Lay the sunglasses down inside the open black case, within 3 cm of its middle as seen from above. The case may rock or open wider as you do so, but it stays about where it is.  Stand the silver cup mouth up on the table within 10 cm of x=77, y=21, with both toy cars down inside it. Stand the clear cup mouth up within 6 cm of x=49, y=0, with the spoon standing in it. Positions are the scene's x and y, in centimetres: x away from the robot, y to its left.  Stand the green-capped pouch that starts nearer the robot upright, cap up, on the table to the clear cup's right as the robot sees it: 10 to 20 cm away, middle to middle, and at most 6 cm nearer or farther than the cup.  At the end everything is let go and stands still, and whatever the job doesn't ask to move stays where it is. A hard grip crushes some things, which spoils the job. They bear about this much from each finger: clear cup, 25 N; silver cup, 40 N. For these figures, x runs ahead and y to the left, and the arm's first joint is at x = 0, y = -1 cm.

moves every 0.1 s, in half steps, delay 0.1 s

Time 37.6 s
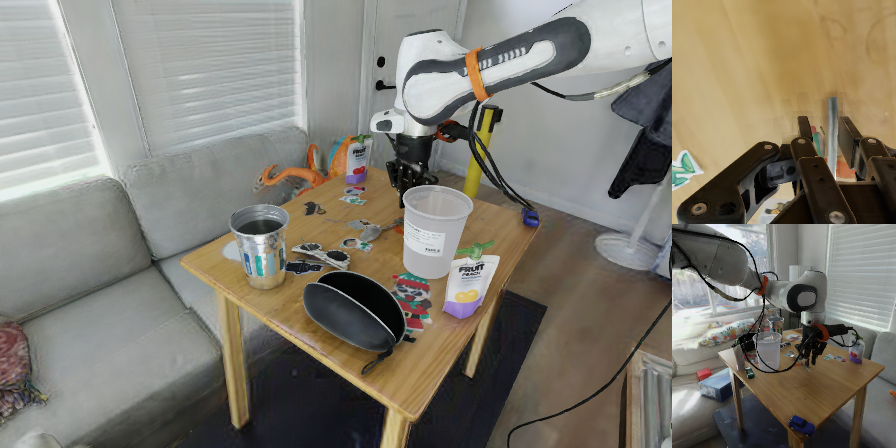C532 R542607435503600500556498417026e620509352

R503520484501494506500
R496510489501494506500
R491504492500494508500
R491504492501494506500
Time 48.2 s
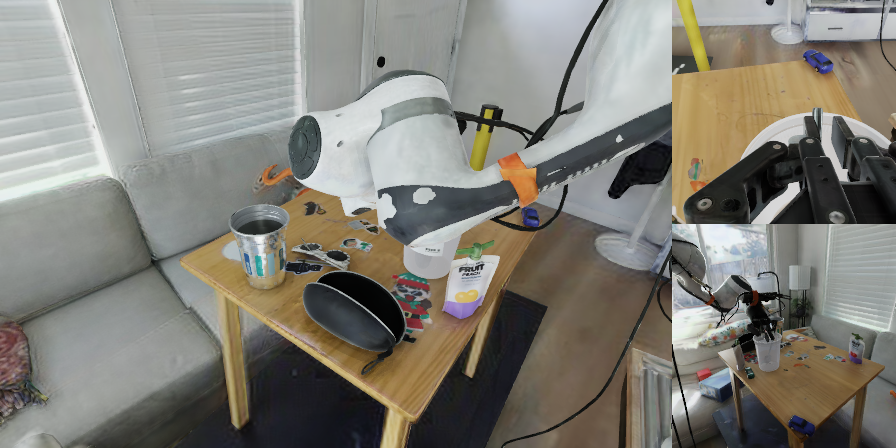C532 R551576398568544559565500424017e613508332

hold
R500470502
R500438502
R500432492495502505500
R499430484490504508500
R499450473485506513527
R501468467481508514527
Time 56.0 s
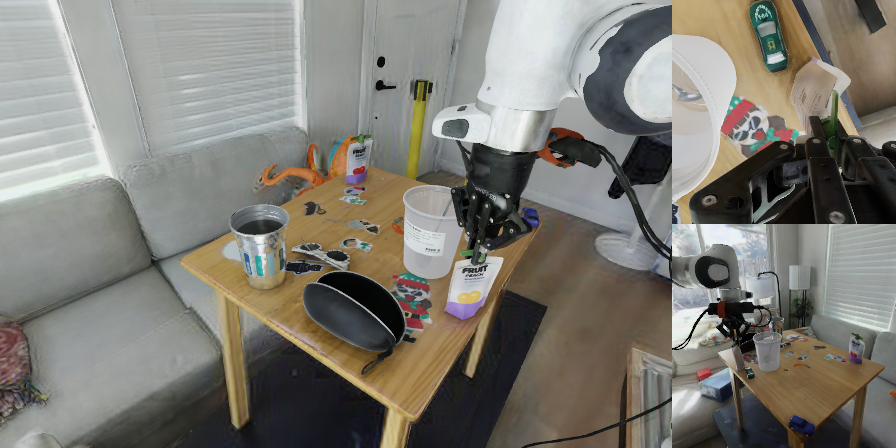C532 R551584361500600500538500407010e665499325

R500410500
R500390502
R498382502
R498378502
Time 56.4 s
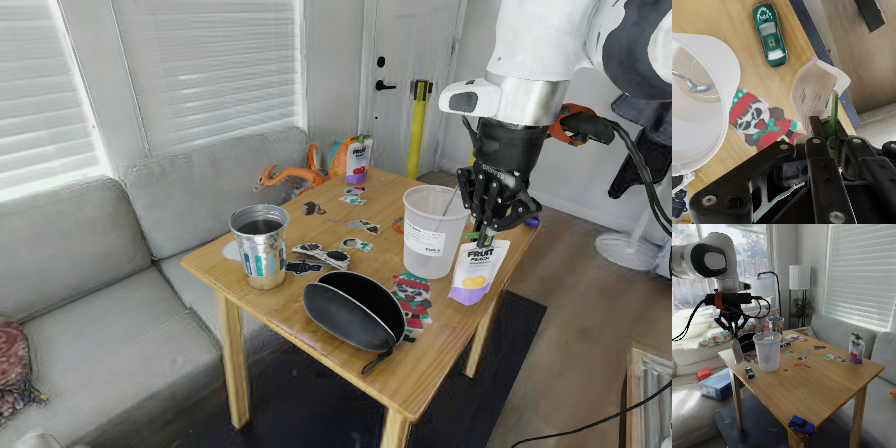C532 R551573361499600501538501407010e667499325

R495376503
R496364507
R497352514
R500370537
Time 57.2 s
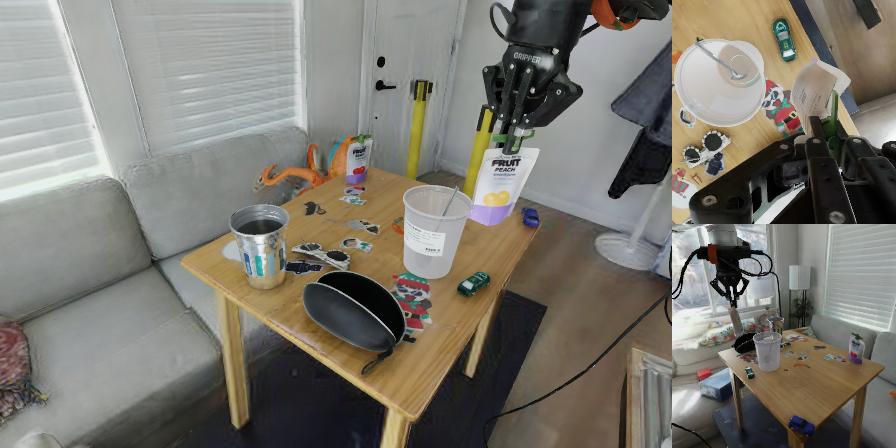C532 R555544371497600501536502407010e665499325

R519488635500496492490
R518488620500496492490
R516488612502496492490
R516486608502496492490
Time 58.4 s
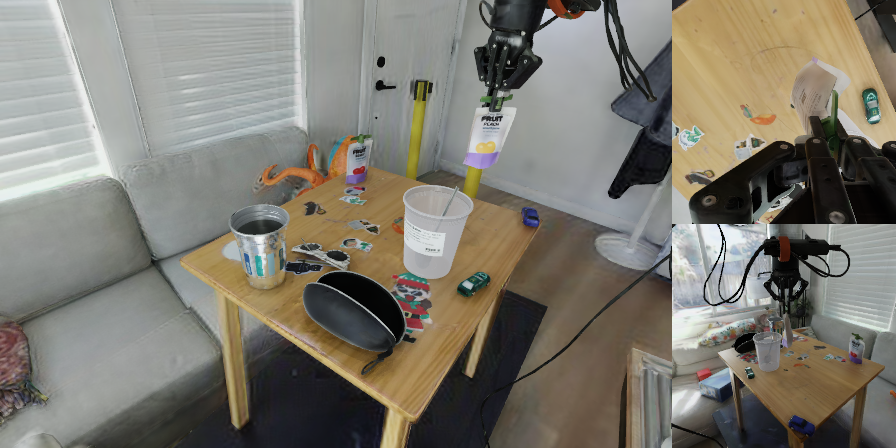C532 R568547421498600500535500406010e651499335

R488608549501496496490
R486620528
R489618514
R496608509
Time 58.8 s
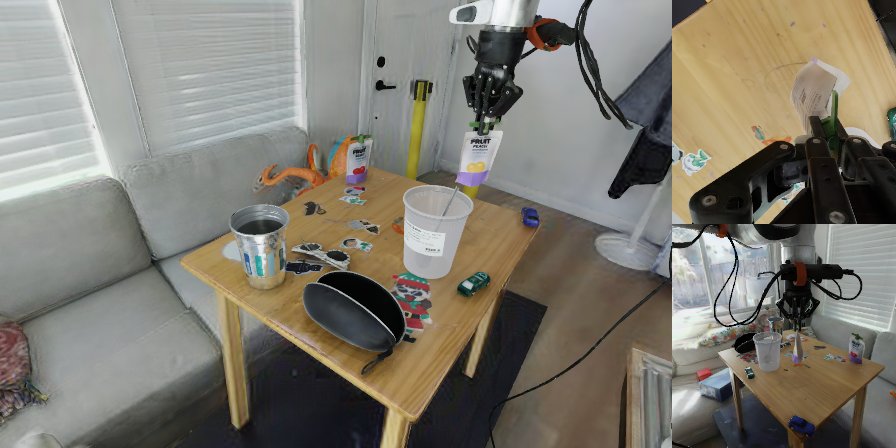C532 R567563426500600500535500406010e648499337

R498600508
R498584508
R498572508
R498544508
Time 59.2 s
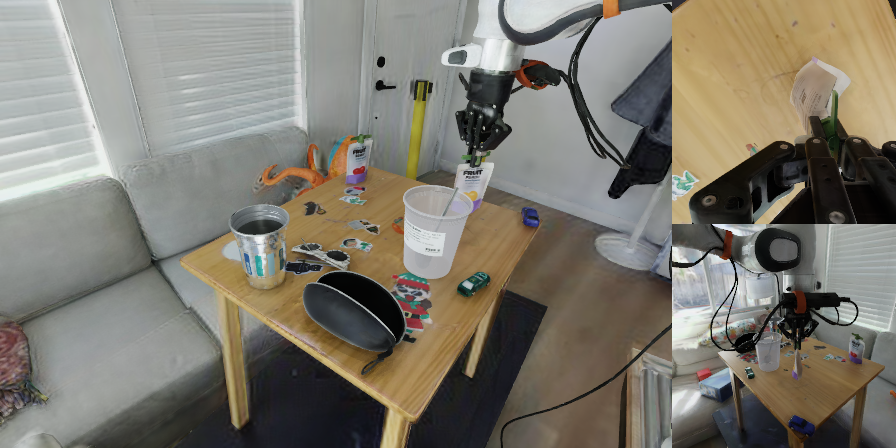C532 R567577426500600499535499406010e648499337

R498522510
R498506512
R495498513
R496496511
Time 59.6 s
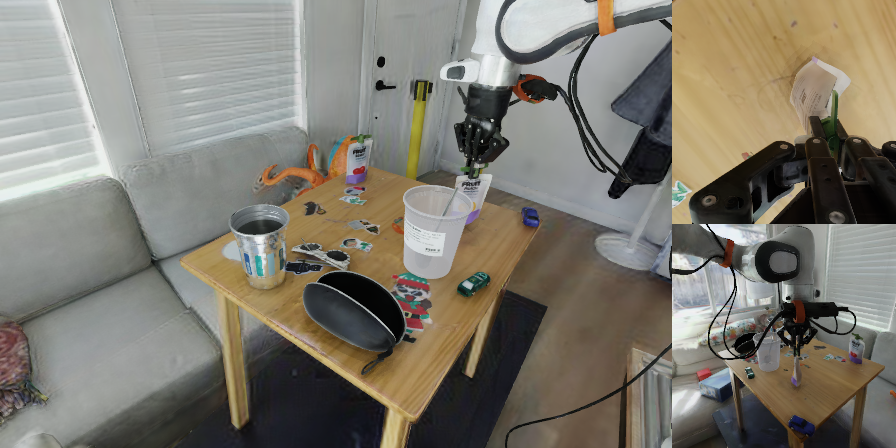C532 R567580425500600500536500407010e648499337

R496496511
R496498507
R494498507
R493498505
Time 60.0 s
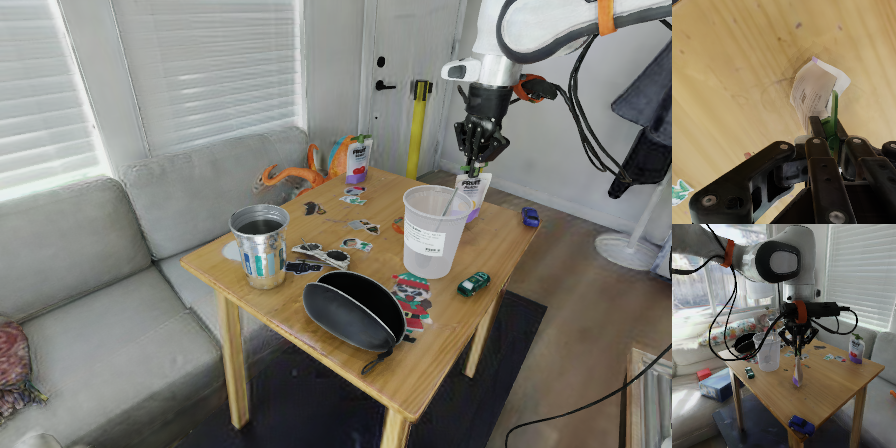C532 R568580426500600500537500407010e648499337

R493498503
R495498503
hold
hold
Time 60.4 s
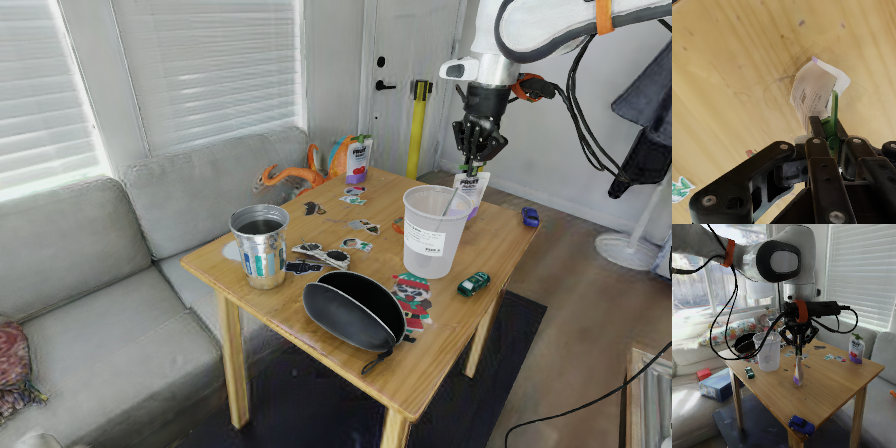C532 R567580427500600500537500407010e647499338

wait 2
R503500496
R503500496
R503500496
R503500496
R503500496
R503508496
R503518496
R500524498
R500528498
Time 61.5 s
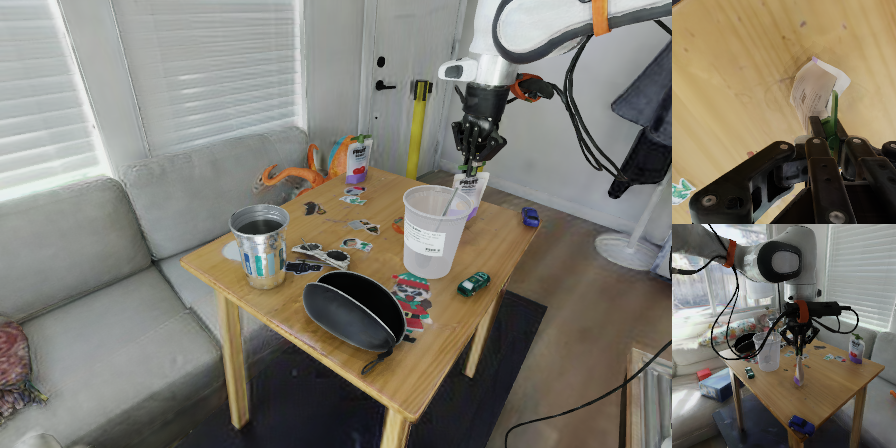C532 R567581427501600500537500407010e646499338

R500528498
R500528498
R498522500
R498516500
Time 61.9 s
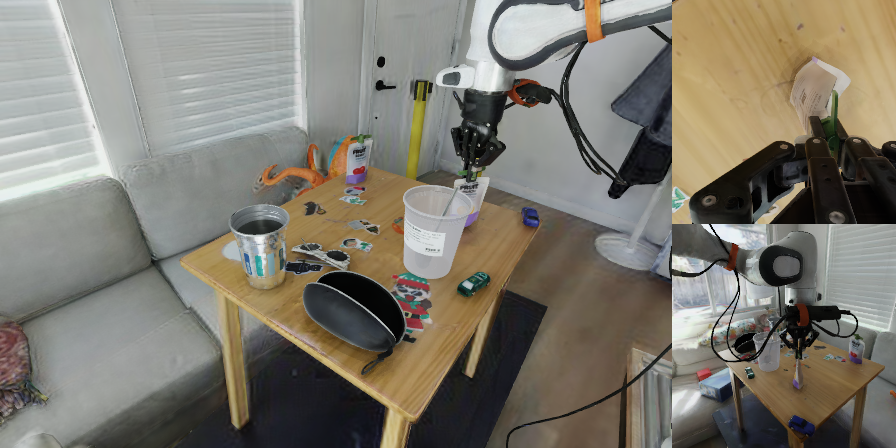C532 R567583427502600499537498407010e645499338

R498514502
R496512501
R496512501503500505535
R496512501503500505535
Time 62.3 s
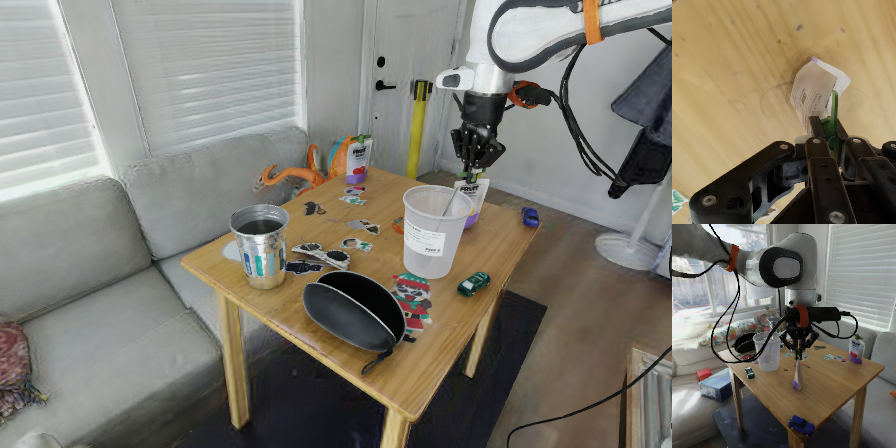C532 R567584427502600499537499407010e645499338

R498510500501500504534
R500506498502500502524
R503502496500500502515
R503498496500498502506
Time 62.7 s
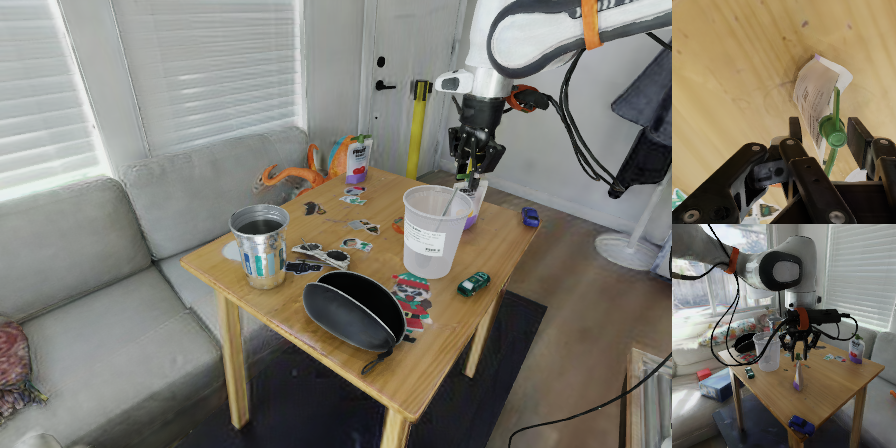C532 R566585427501600500537500407045e645499338

R503496496
R503496496
R502498498
hold
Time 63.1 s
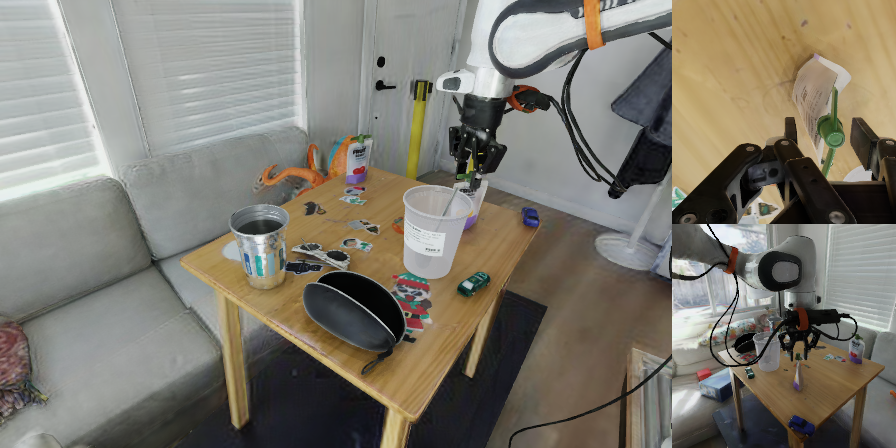C532 R567585427500600500537500407045e646499338

hold
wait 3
R500470500
R500440500
R481426494498508498500
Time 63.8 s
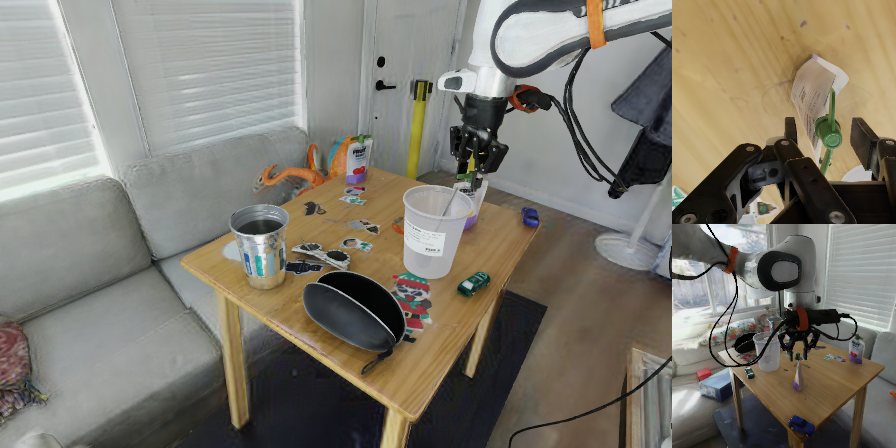C532 R567584427499600500538501407045e646499338

R462422486496514497500
R439440477495524495515
R424458474493530492515
R402470471492538490512
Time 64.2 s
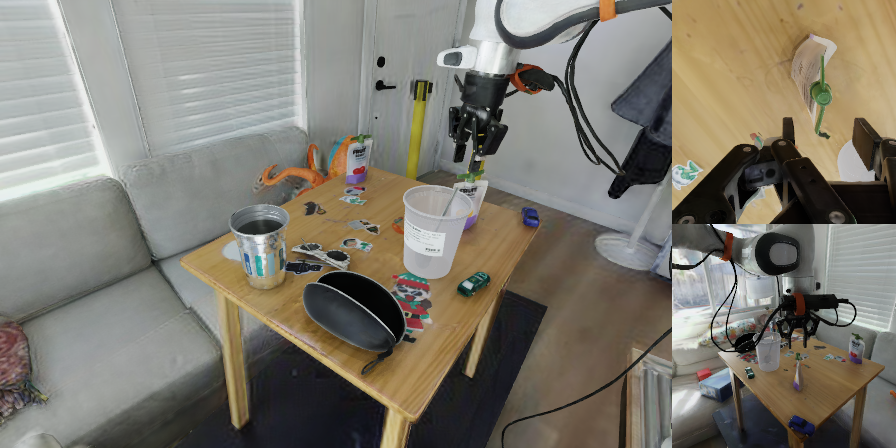C532 R561573424496600499531501405057e645499338

R385476472490542490500
R381482475490544488500
R382488477492542488500
R384492478492544488500
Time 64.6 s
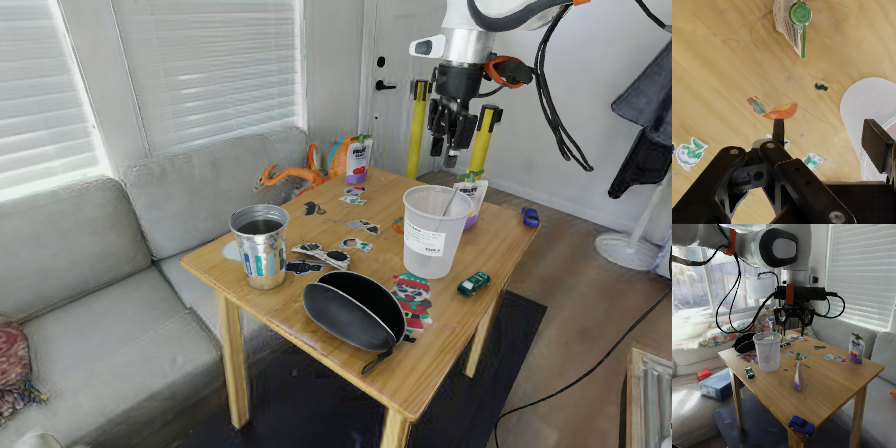C532 R546570418496600496513496401060e637501340

R384496476492544490500
R388496477492542490500
R394498478492540490500
R395500476492540490500
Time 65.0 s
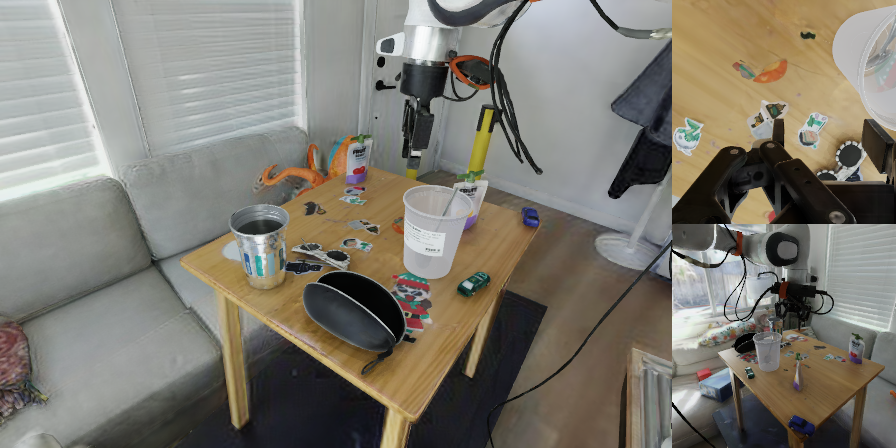C532 R530570414495600492495492400060e626504343

R393504476492540490500
R399512477491538492500
R404522478493538492500
R407540476493538492500
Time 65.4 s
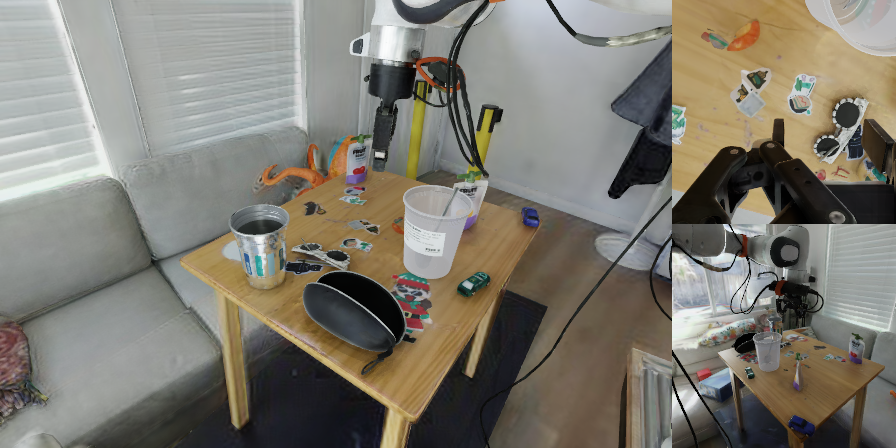C532 R516571410493599489477488403060e617509345

R407554476493540492500
R409562477493540492500
R412564482495538495500
R413564484497536495500
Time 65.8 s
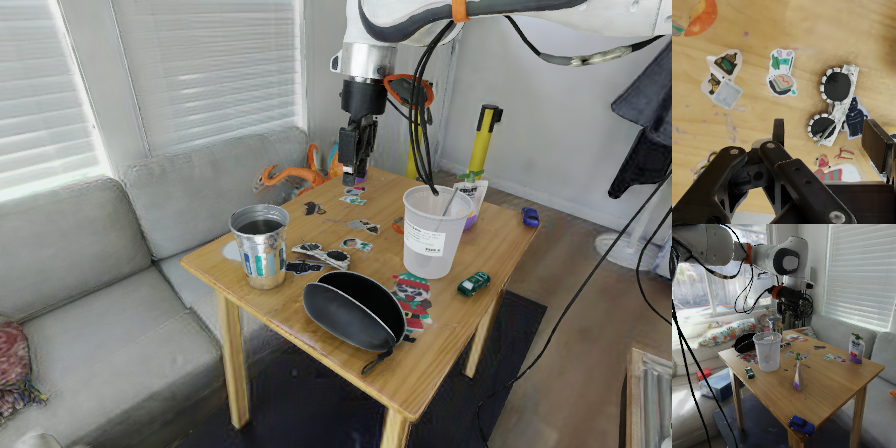C532 R505578406492599486461484409060e609513347

R415560484496536497500
R424554484496532497500
R431548486498530498500
R451534490499520496500
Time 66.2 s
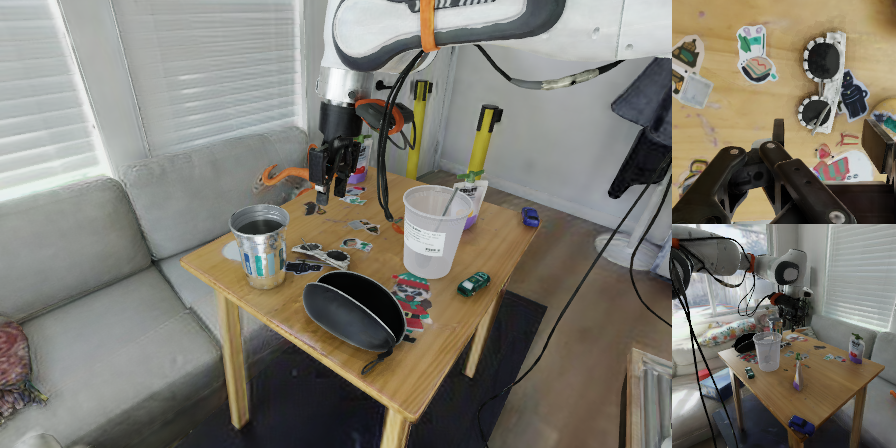C532 R495586404489598485448482417060e604517347

R467520493501514496500
R478510497501508496500
R484506499501506496500
R486506497501506496500
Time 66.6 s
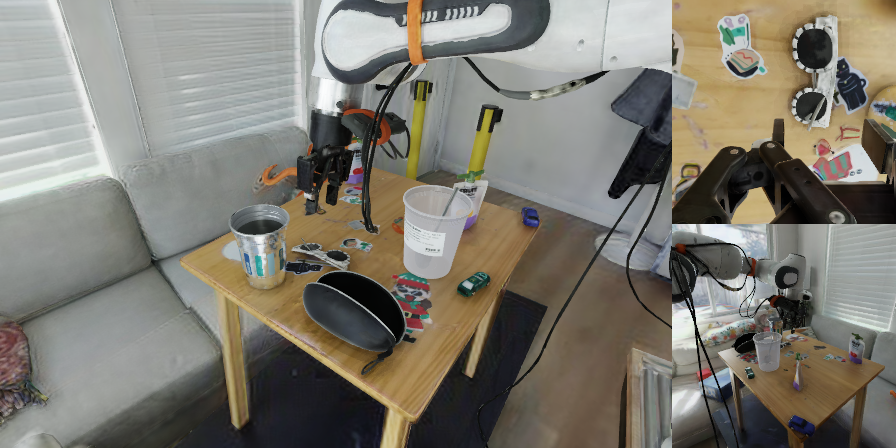C532 R493588403489598485445482418060e601519348

R486508497501506496500
R489510496499504496500
R493508496
R498504498
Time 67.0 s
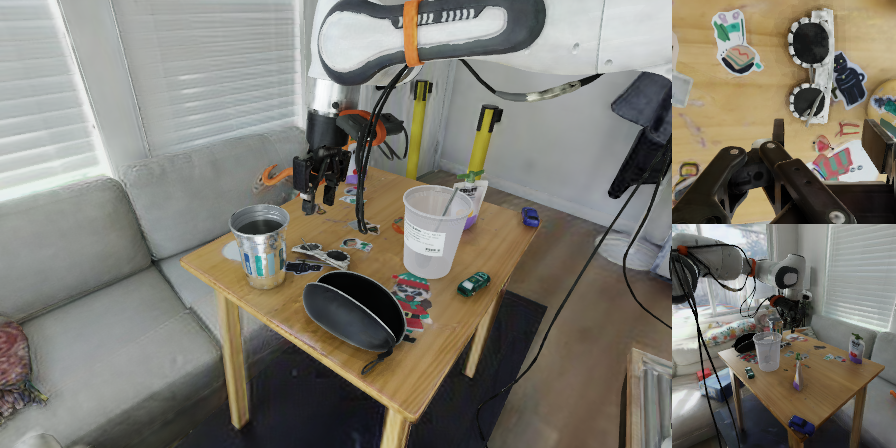C532 R491589403489598486443482420060e600520348

hold
R504496499
R506494499
R506496501
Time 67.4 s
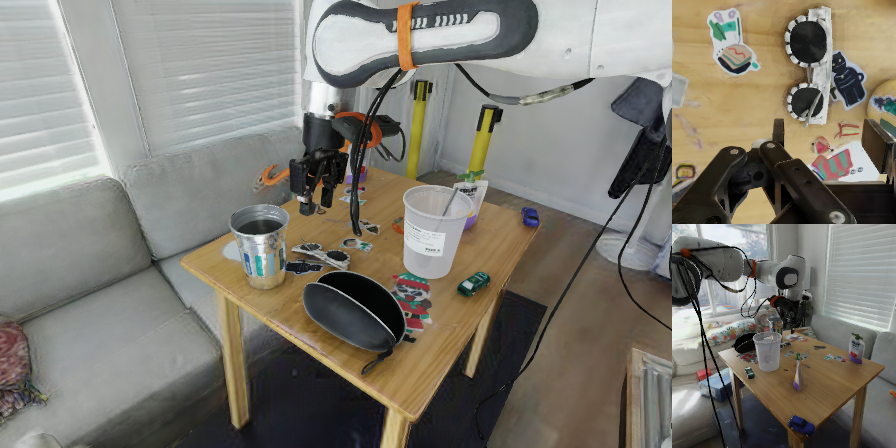C532 R490589403490598486443483420060e599521348

R505500503
R505500503
hold
hold
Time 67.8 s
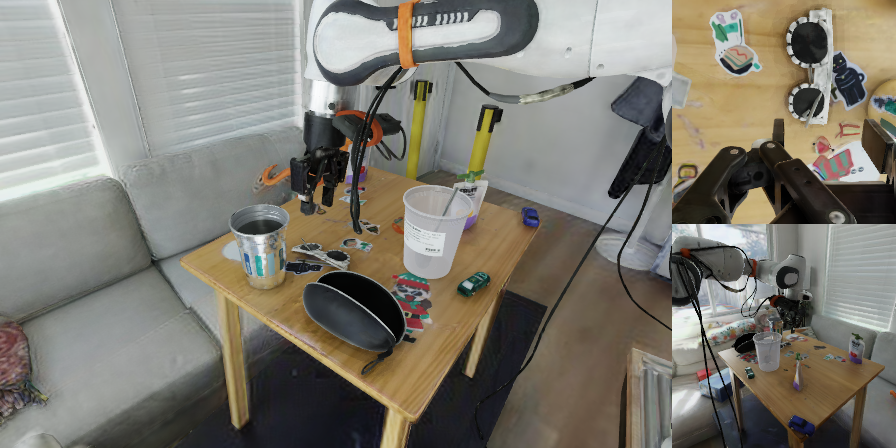C532 R491589403490598485443483420060e599521348

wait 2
R510524484500496500500
R519548469500494500500
R523572460502492500500
R524582456502492502500
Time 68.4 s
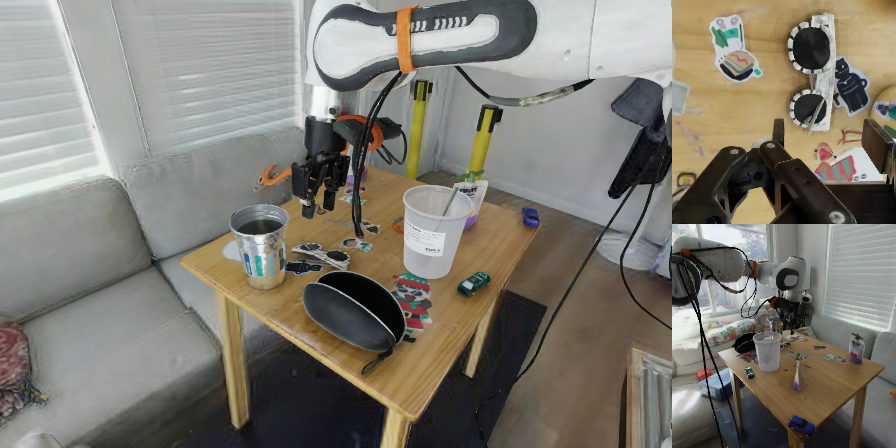C532 R492594401492598485443483420060e599521348

R520578461504492503500
R517572469503494505500
R513554478503494505500
R510538484503496505500
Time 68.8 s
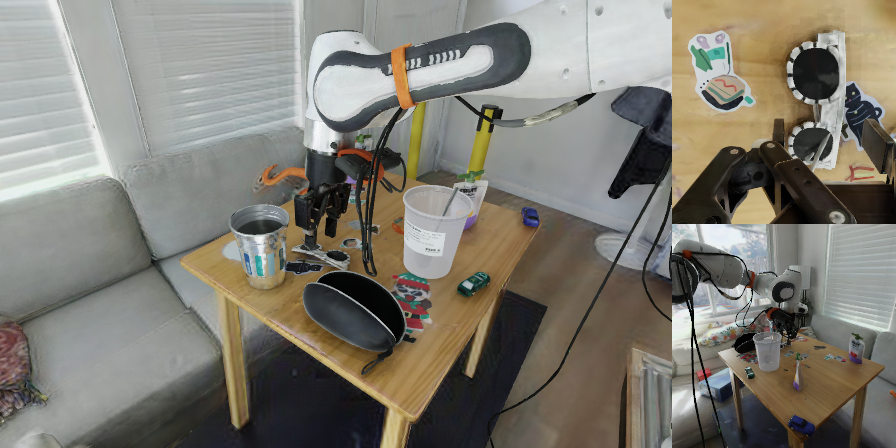C532 R493606398493599485444483419060e600520346

R507524485503496505500
R505518487503496505500
R502512488503496507500
R502506490503496507500
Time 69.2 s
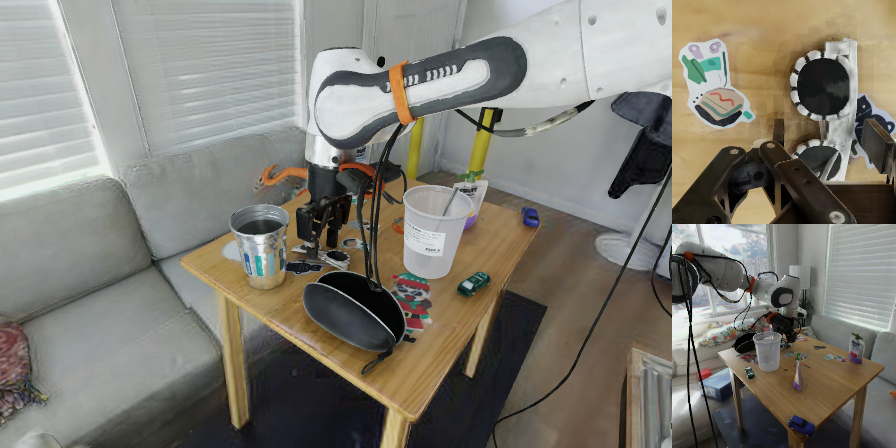C532 R493609397493599485444483419060e599520345

R502502490501496504500
R504498491501496504500
R502498490501496504500
R502498490501496504500
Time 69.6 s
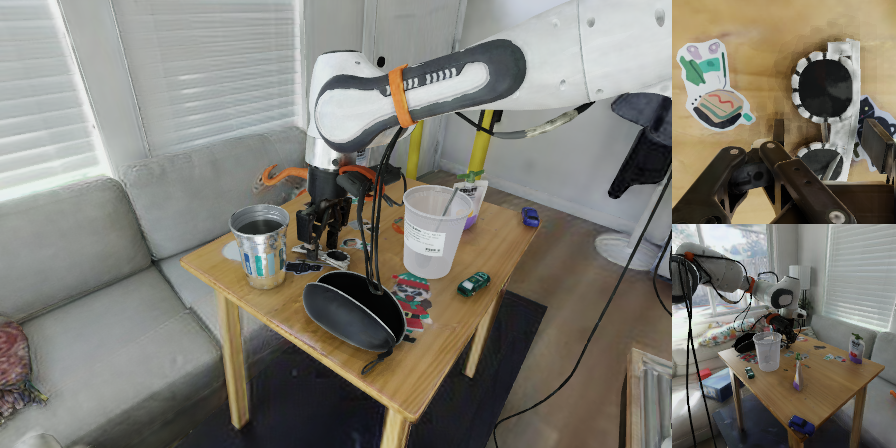C532 R493610397493599485444483419060e600520345

R502498490501496504460
R504500493501498504460
R505500497502498502463
R504500499500500500473
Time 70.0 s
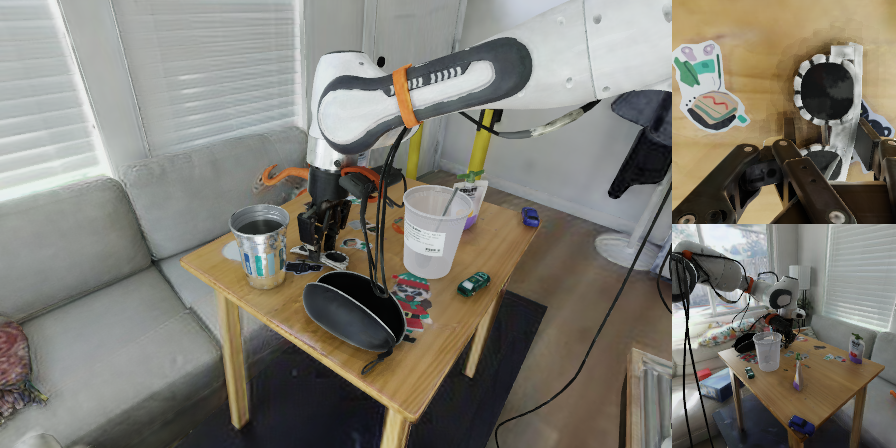C532 R493610396491598485446482418044e601519345

R502502500500500500476
R498502502500500500476
R498484502500500500476
R498466502
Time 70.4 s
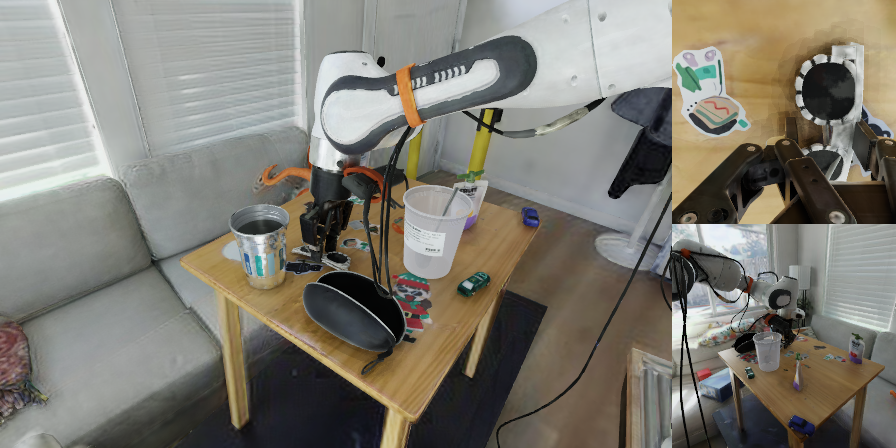C532 R494610395491598485446482418044e602518345

R498440502
R498420502
R500406502
R501400504
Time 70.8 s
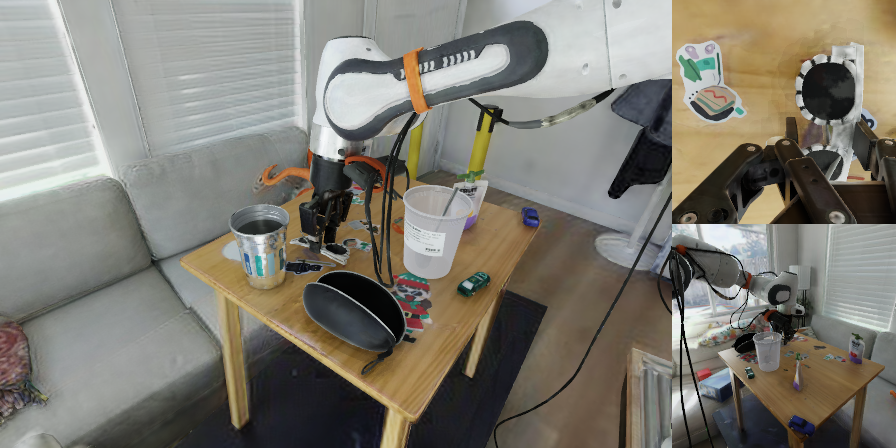C532 R493601395488598485447481417044e604516344

R502402509501502494490
R504404511502504492490
R505398513506506489490
R505390513509508488490
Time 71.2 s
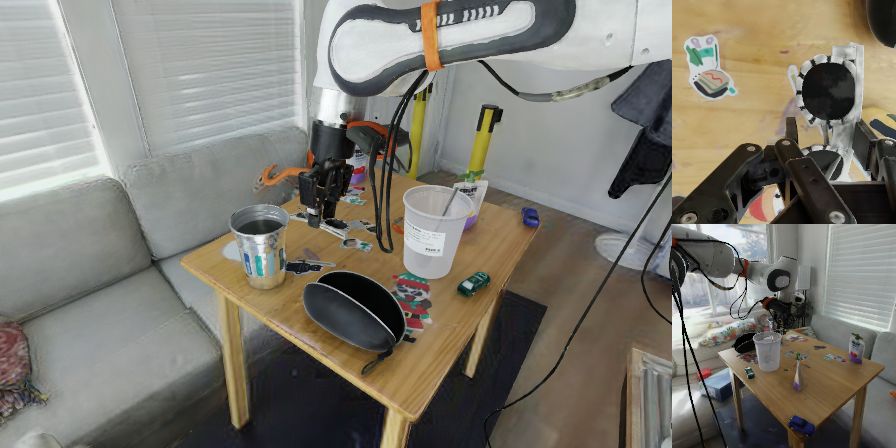C532 R493587394488598484448480417044e606515344

R508394502511510486490
R510402490513510484490
R524434446516510483490
R534460407516512481490
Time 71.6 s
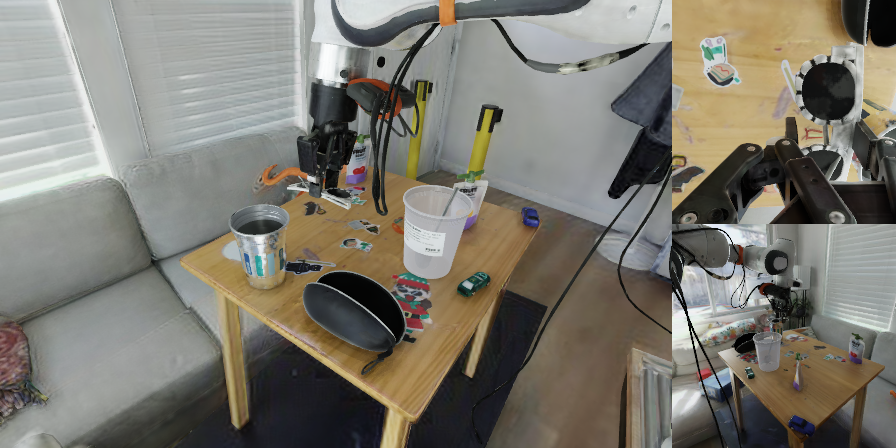C532 R495571390491599490446487417044e608512341

R547484375518512481490
R560498357518514481490
R563516374515512485490
R558530398515512489490
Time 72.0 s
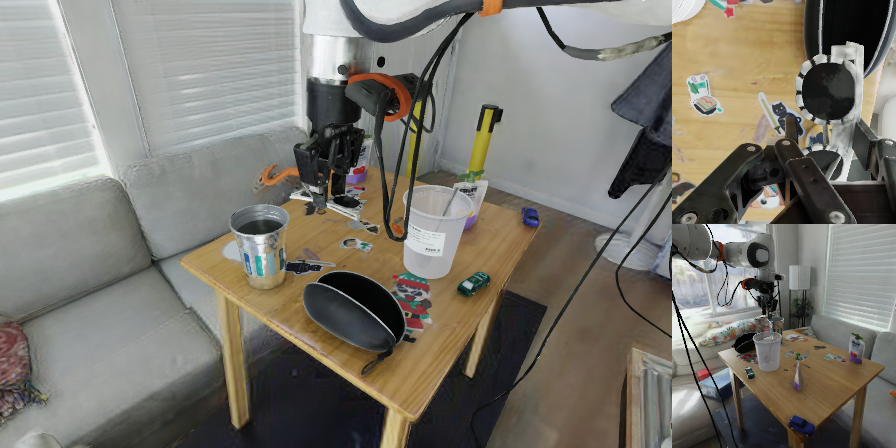C532 R499570371499600497443497418044e613508335

R552560419515512489490
R548584428517514489490
R538582445514512491490
R530570455514512493490
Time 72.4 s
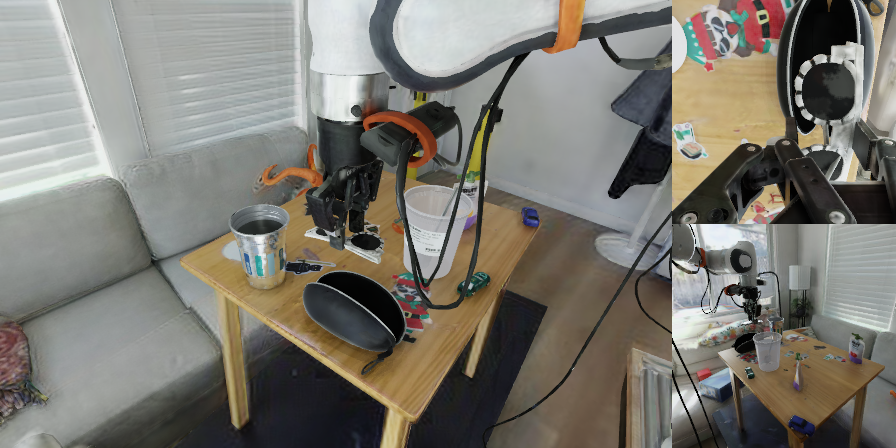C532 R505580357504600502441504419044e620505330

R521540480511510496490
R513514499508508500490
R506498509506508501490
R503490513506508501490
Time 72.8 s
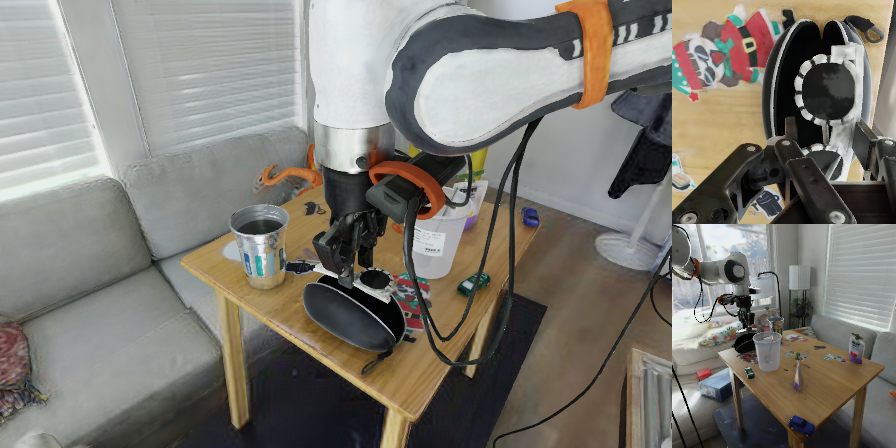C532 R507586353506600505440507420044e621504329

R501490515506508501490
R499492514506506499490
R500496512504506499490
R498498508
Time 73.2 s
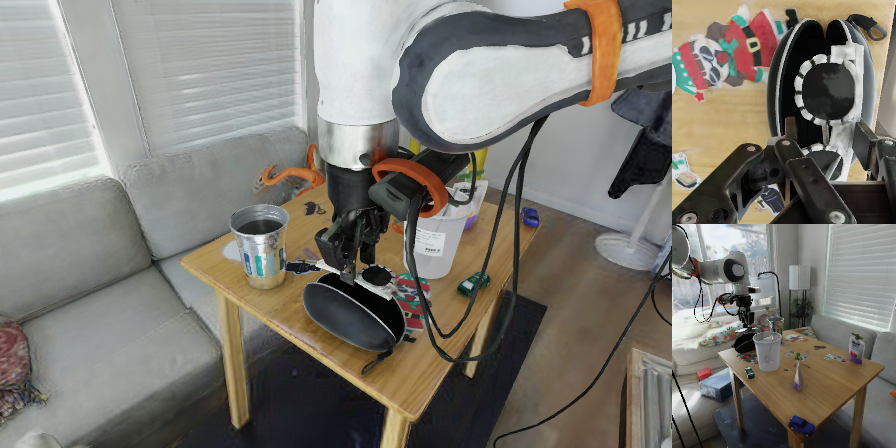C532 R508585354505600506438508422044e622504329

R497498505
R497498504
hold
hold
